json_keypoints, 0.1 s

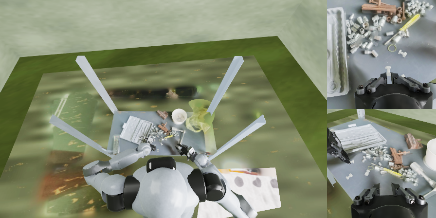R 326 -130 118, 61 49 -62, 63 -77 1, 27. L 356 71 53, 30 -21 -93, -54 -84 2, 10. Camera -5 -11 1400, 49 -3 -87, -9 -100 -2
{"right": {"points": [252.7, -188.8, 193.0, 310.6, -111.6, 117.9, 340.6, -148.2, 118.3]}, "left": {"points": [319.9, 96.2, 165.1, 347.4, 58.3, 53.6, 363.9, 83.9, 53.1]}}

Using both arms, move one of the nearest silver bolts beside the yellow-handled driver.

{"right": {"points": [267.9, -179.2, 187.3, 316.4, -97.5, 110.4, 349.8, -129.9, 111.1]}, "left": {"points": [327.7, 94.3, 170.4, 353.0, 57.0, 58.8, 366.5, 71.8, 58.7]}}
